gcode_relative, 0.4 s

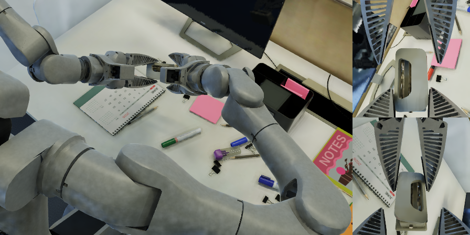R 507 -22 196, 39 64 -66, 66 30 69, 81. L 496 39 178, 74 -38 -55, -66 -30 -69, 51. Camera -159 -395 1074, 50 27 -82, 48 -88 1

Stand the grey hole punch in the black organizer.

T1 G91 G1 X0.1 Y0.3 Z0.2 A0.0 B0.0 C0.0 S78.6
T2 G91 G1 X0.0 Y0.0 Z0.0 A0.0 B0.0 C0.0 S31.9
